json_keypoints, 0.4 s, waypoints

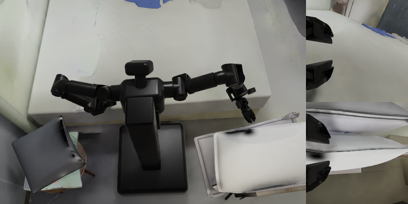R -123 -702 243, -89 -40 -21, -21 -3 98, 45. L 243 312 103, 87 -14 -47, -48 -36 -80, 45. Camera -817 -131 1953, 46 4 -89, -3 -100 -6
{"right": {"points": [-15.3, -654.1, 267.9, -115.6, -701.2, 211.6, -129.4, -702.9, 274.8]}, "left": {"points": [138.1, 328.8, 158.8, 227.2, 300.8, 76.7, 258.7, 324.0, 128.9]}}

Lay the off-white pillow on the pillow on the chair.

{"right": {"points": [2.1, -645.3, 273.6, -97.5, -692.7, 216.3, -111.9, -694.5, 279.8]}, "left": {"points": [138.2, 328.8, 158.9, 227.3, 300.9, 76.7, 258.9, 324.1, 129.0]}}
